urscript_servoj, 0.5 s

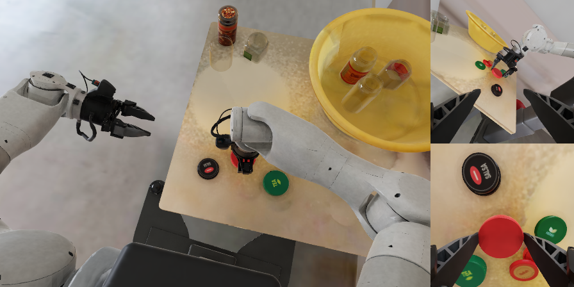R joints -31 -63 3 -91 -13 53 68, 365 -40 37, 1 2 -100, 98 19 2, 75. L joints 63 -27 -43 -68 -58 18 -83, 354 232 153, 0 -96 -29, -74 -20 64, 82. Camera 103 -9 860, 32 7 -94, 22 -98 0
servoj([-0.5406, -1.1049, 0.0457, -1.5805, -0.2235, 0.9259, 1.1941]) # right
rq_move(23) # right
servoj([1.0980, -0.4698, -0.7469, -1.1950, -1.0139, 0.3104, -1.4453]) # left
rq_move(1) # left

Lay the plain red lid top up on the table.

servoj([-0.5864, -1.1190, 0.0535, -1.5290, -0.2201, 0.8920, 1.1566]) # right
rq_move(0) # right
rq_move(0) # left
